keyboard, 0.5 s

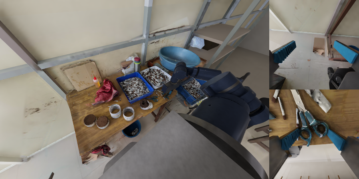R 307 637 490, 0 100 0, 87 0 49, 65. L -543 764 -78, -44 69 57, 78 -1 62, 92. Base. Head -38 50. Camera 656, 1 76 65, 100 -1 0

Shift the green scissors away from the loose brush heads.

R> d28 r13 w7 e8 x12
